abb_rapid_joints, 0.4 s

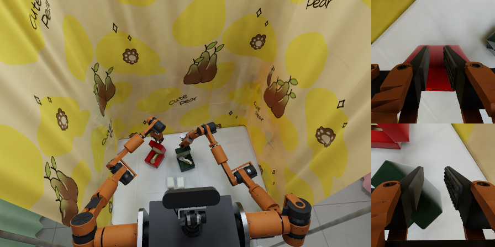R joints 149 -103 -106 -45 18 80 -38, 618 12 156, 31 32 -89, 85 -52 10, 28. L joints -140 -96 144 -54 -29 85 -12, 650 170 152, 16 -1 -99, -55 -83 -8, 20. Camera -137 13 1481, 57 -2 -82, -8 -100 -3
T_ROB_R: MoveAbsJ [149.1,-103.4,-105.9,-44.7,18.1,79.9,-38.1], vmax, fine, tool0;
T_ROB_R: g_MoveTo 28.4;
T_ROB_L: MoveAbsJ [-139.6,-95.6,143.7,-53.8,-29.2,84.5,-11.9], vmax, fine, tool0;
T_ROB_L: g_MoveTo 19.5;

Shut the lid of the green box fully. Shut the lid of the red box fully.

T_ROB_R: MoveAbsJ [146.3,-101.6,-109.4,-51.6,20.0,83.8,-35.2], vmax, fine, tool0;
T_ROB_R: g_MoveTo 30.1;
T_ROB_L: MoveAbsJ [-136.5,-91.7,144.2,-62.7,-29.1,88.0,-14.3], vmax, fine, tool0;
T_ROB_L: g_MoveTo 18.8;
